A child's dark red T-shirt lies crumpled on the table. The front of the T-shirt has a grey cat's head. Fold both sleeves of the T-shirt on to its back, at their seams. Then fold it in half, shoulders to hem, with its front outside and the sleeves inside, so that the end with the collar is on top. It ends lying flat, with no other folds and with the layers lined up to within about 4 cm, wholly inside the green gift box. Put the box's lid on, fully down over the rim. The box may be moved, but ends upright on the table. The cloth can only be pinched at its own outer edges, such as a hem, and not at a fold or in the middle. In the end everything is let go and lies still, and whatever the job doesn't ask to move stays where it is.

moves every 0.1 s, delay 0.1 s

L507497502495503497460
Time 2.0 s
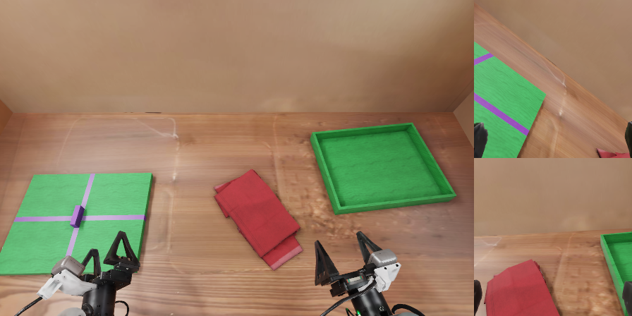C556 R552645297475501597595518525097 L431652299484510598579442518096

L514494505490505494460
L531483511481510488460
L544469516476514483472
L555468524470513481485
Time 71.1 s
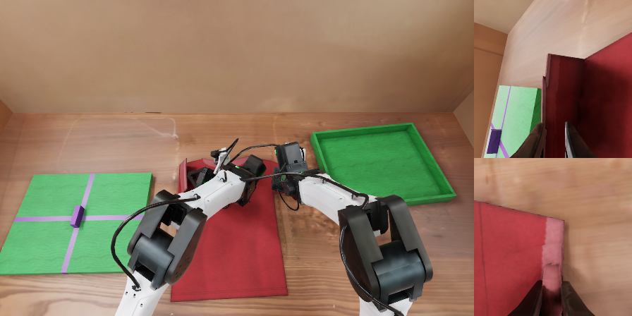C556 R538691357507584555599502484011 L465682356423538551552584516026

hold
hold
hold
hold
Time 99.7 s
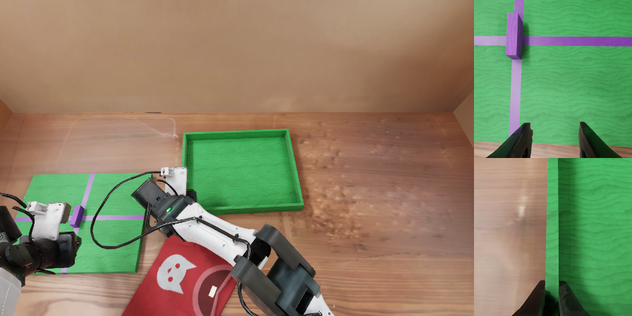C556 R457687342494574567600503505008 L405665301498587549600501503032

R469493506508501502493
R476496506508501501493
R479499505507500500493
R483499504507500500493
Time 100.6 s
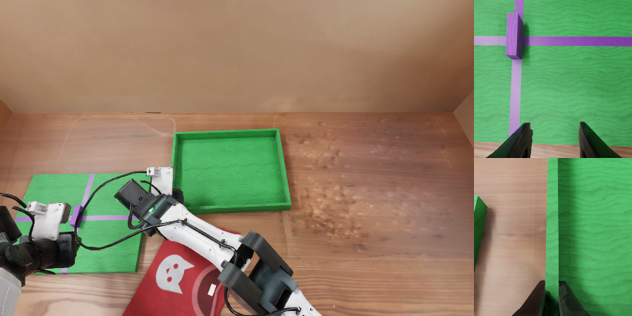C556 R451688344496572569600502504008 L405665301498587549600501503032

R491499501505500500493
R493499500
R494499500
R495499500
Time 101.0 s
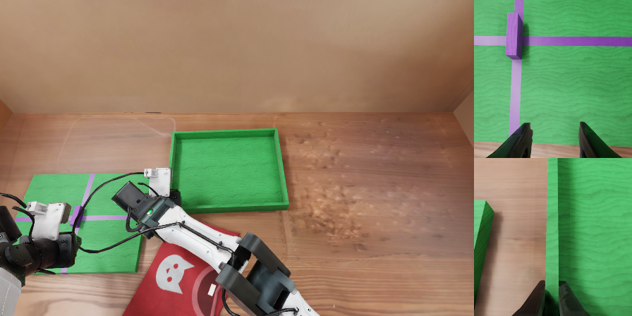C556 R449688344496570572600502503008 L405665301498587549600501503032

R497499500
R497499500
R498499499
hold
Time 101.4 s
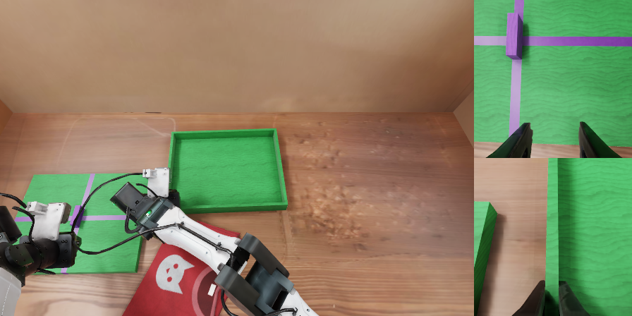C556 R449688344496569572600502503008 L405665301498587549600501503032

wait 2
R499499500500499500523
R499499500500499500523
R501500499499499500516
R505501502
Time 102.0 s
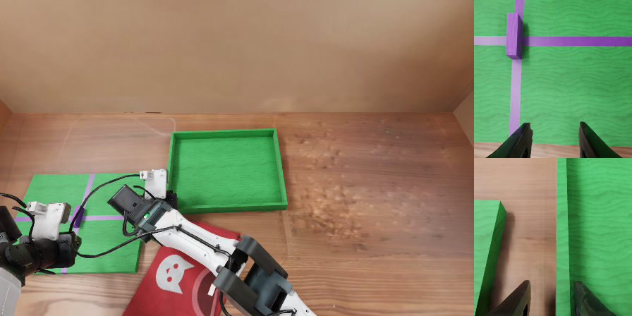C556 R447688343495568573600502505029 L405665301498587549600501503032

R507501504
R506501504
R505501503
R503501501
R504494497
R504486494
R508471487
R510455480
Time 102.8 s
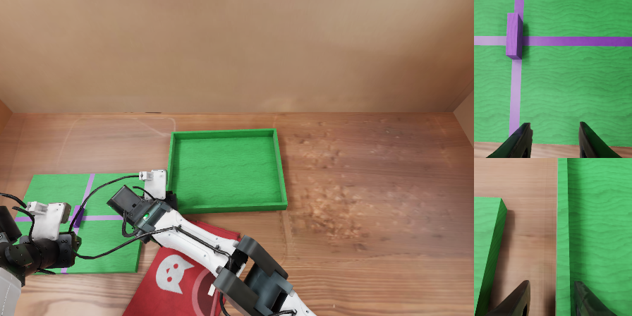C556 R448687342496569573600501505029 L405665301498587549600501503032

R526451480498500502500 L517503507
R539451482497501505500 L533506513
R555461485496501505500 L548510517
R564471489495502506500 L553514513499496499500
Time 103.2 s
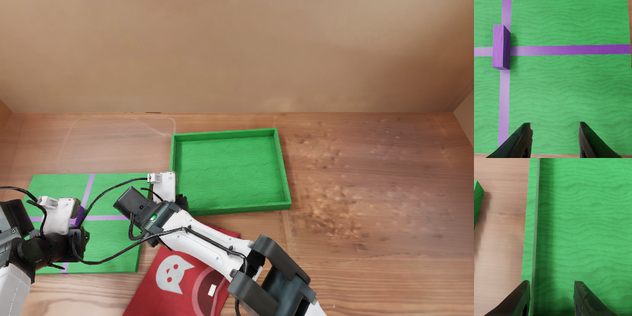C556 R460678333497573568600498506029 L414666306500587550600501498032

R573483492493502504500 L551514512499494499500
R574490491492500502500 L549513512499492499500
R570491488492498502500 L548514512499491500500
R568490487492497503500 L547518512498491500500
